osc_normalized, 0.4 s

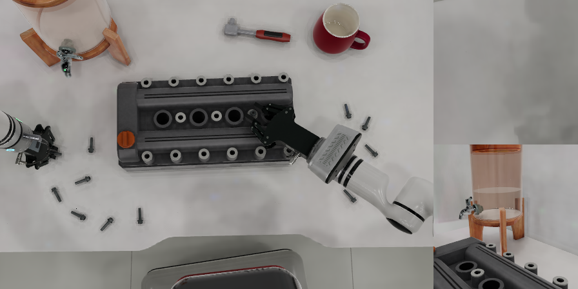R 386 -87 109, 65 69 -31, 73 -68 0, 22. L 370 346 16, -2 -9 -100, 96 -30 0, 12. Camera 160 12 972, 20 -2 -98, -10 -99 0

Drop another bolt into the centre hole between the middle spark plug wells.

[-0.030, -0.134, 0.128, -0.196, -0.167, 0.246, 0.27, 0.021, -0.098, 0.263, 0.045, -0.191, -0.198, 1.00]
